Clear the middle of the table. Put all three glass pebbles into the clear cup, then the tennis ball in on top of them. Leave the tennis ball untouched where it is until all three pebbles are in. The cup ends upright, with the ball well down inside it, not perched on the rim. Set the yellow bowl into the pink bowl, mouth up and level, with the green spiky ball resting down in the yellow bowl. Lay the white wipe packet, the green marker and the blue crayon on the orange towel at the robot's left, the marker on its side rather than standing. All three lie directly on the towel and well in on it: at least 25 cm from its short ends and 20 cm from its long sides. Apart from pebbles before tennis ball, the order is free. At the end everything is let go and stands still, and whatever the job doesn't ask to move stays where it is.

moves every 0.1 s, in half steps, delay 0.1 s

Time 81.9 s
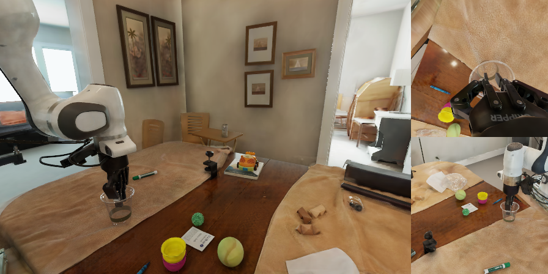C516 R436591385500600501497499600027e398441317

R519374487498478499500
R531386482500470500500
R546428475501464503500
R556464469500462506500
R560498471499462508500
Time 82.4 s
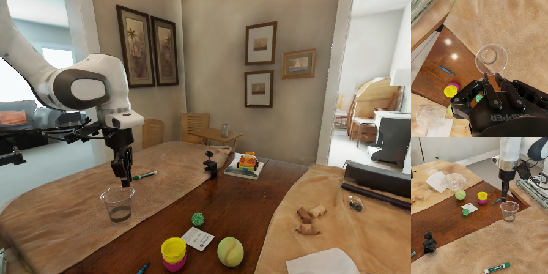C516 R445573383504600501484500599027e384439308

R565516472498460508500
R571530476498460508500
R575538482498460506500
R578542485500460506540
R580544487501460504540
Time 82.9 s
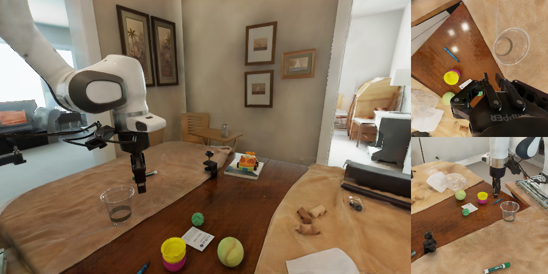C516 R458576377502600500463501593028e391439309

R581542488501460504540
R583542489501458504540
R583542489501458504540
R583542489501458504533
R584544487501460503525
